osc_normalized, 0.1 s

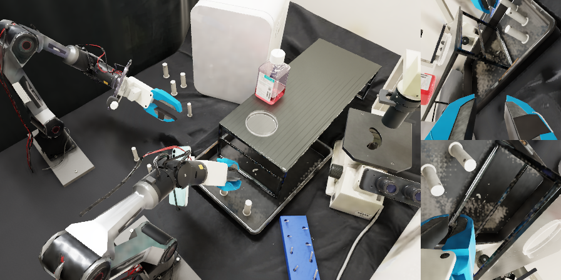R 295 -263 107, 69 -3 -72, 62 52 58, 14. L 314 18 135, 33 -88 -35, -53 13 -84, 30. Camera -108 -562 904, 44 44 -79, 71 -71 0

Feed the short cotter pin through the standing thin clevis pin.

[-0.013, -0.037, -0.003, -0.029, 0.017, -0.004, 0.79, 0.000, 0.000, 0.000, 0.000, 0.000, 0.000, 0.57]
